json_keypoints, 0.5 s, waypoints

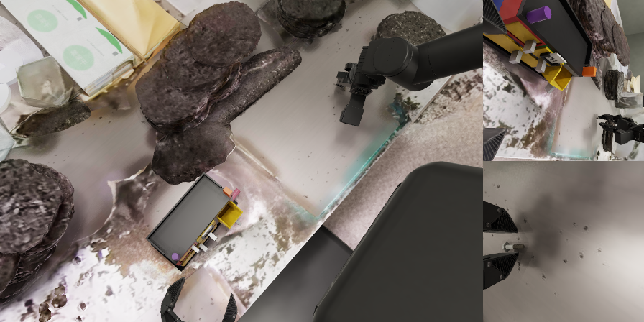R 330 -529 31, 17 -35 -92, 89 46 -1, 26. L 227 118 100, 40 -81 -43, -90 -44 0, 108. Camera 178 68 946, 22 -23 -95, -72 -69 0
{"right": {"points": [308.8, -486.8, 140.9, 309.3, -539.5, 30.6, 350.2, -518.4, 30.4]}, "left": {"points": [178.6, 215.6, 150.7, 169.5, 89.8, 99.8, 284.1, 146.7, 99.5]}}

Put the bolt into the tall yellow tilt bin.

{"right": {"points": [311.3, -491.3, 126.5, 314.6, -542.9, 16.3, 350.5, -524.2, 16.1]}, "left": {"points": [178.6, 215.5, 150.7, 169.5, 89.8, 99.8, 284.1, 146.6, 99.5]}}
